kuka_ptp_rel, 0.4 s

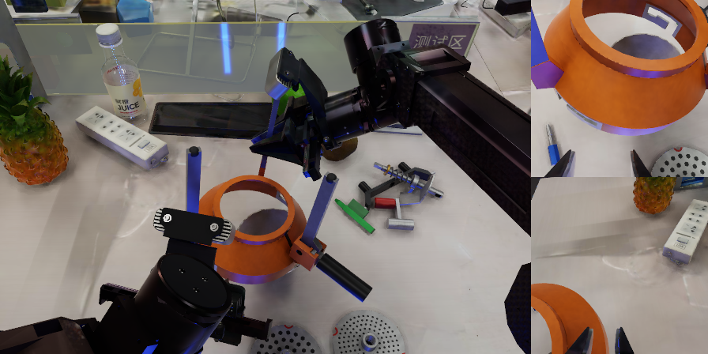R joints 15 132 123 -47 -56 -46, 484 -25 183, 6 88 -48, 99 -13 -10, 14. L joints -52 87 55 -13 -30 -24, 309 37 138, 75 -18 -64, -25 -97 -2, 32. Camera 71 -26 604, 65 -1 -76, -1 -100 0

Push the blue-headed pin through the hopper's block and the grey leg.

R: PTP_REL {A1 -0.01, A2 0.15, A3 0.35, A4 -0.15, A5 0.00, A6 0.02}
R: GRIP(0.0)
L: PTP_REL {A1 -0.56, A2 2.33, A3 -9.11, A4 10.28, A5 -9.01, A6 -6.52}
L: GRIP(33.3)
